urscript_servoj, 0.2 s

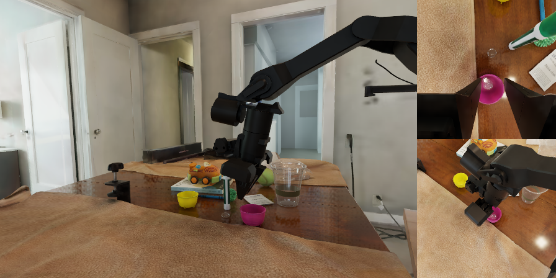R joints 11 118 92 -51 4 2, 438 72 71, 24 -2 -97, 14 -99 5, 33. Camera 189 541 239, 59 -80 -8, -80 -59 -3
servoj([0.1865, 2.0538, 1.6098, -0.8942, 0.0620, 0.0304])
rq_move(156)

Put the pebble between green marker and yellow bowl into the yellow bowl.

servoj([0.2052, 2.0136, 1.5640, -0.8135, 0.1149, 0.1529])
rq_move(157)
